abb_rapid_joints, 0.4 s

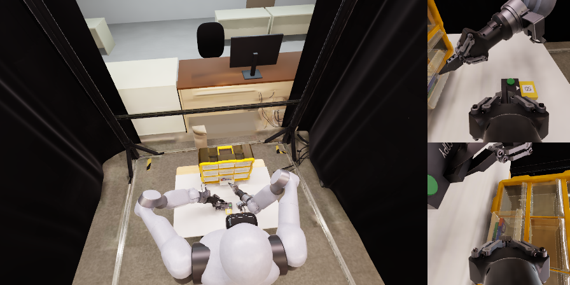R joints 21 71 -127 90 38 -18 57, 554 -65 73, 81 47 -35, 30 17 94, 0. L joints -15 -53 97 -84 -57 -11 22, 408 -16 47, -2 -77 -64, -100 2 0, 13. Camera -80 74 1383, 63 -3 -78, -9 -100 -3
T_ROB_R: MoveAbsJ [20.6,70.8,-127.4,90.1,37.6,-18.2,56.6], vmax, fine, tool0;
T_ROB_R: g_MoveTo 0.0;
T_ROB_L: MoveAbsJ [-14.6,-53.1,97.3,-83.6,-56.6,-11.1,22.0], vmax, fine, tool0;
T_ROB_L: g_MoveTo 12.9;

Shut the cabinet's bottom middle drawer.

T_ROB_R: MoveAbsJ [20.9,71.5,-126.6,85.8,37.5,-15.5,53.6], vmax, fine, tool0;
T_ROB_L: g_MoveTo 1.7;
